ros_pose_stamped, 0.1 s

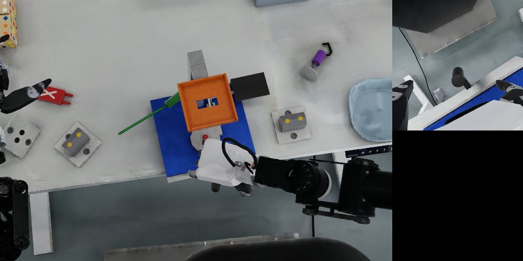R 317 -17 64, -16 7 -98, 42 91 0, 96, tips -13 87 191, -10 204 196, -26 128 150, -48 134 144, -69 139 137. L 530 326 229, 68 -73 -7, 71 64 28, 97, tips 56 96 192, 55 213 197, 60 136 146, 80 139 136, 101 145 128. Camera 95 35 1181, 29 -1 -96, -5 -100 0
right_pose: {position: {x: 0.3173, y: -0.0171, z: 0.0644}, orientation: {x: -0.214, y: -0.973, z: -0.018, w: 0.087}}
right_gripper: {position: 0.0960}
right_thumb: {thumb_x: -0.0134, thumb_y: 0.0869, thumb_z: 0.1907}
right_index: {index_x: -0.0102, index_y: 0.2036, index_z: 0.1956}
right_middle: {middle_x: -0.0263, middle_y: 0.1277, middle_z: 0.1498}
right_ring: {ring_x: -0.0478, ring_y: 0.1342, ring_z: 0.1436}
right_little: {little_x: -0.0688, little_y: 0.1395, little_z: 0.1375}
left_pose: {position: {x: 0.5304, y: 0.3258, z: 0.2289}, orientation: {x: 0.382, y: 0.625, z: -0.180, w: 0.656}}
left_gripper: {position: 0.0970}
left_thumb: {thumb_x: 0.0556, thumb_y: 0.0961, thumb_z: 0.1918}
left_index: {index_x: 0.0550, index_y: 0.2133, index_z: 0.1973}
left_middle: {middle_x: 0.0598, middle_y: 0.1355, middle_z: 0.1463}
left_ring: {ring_x: 0.0798, ring_y: 0.1394, ring_z: 0.1364}
left_little: {little_x: 0.1007, little_y: 0.1447, little_z: 0.1285}

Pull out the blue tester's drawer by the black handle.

right_pose: {position: {x: 0.3177, y: -0.0171, z: 0.0643}, orientation: {x: -0.215, y: -0.973, z: -0.018, w: 0.086}}
right_gripper: {position: 0.0932}
left_gripper: {position: 0.0963}
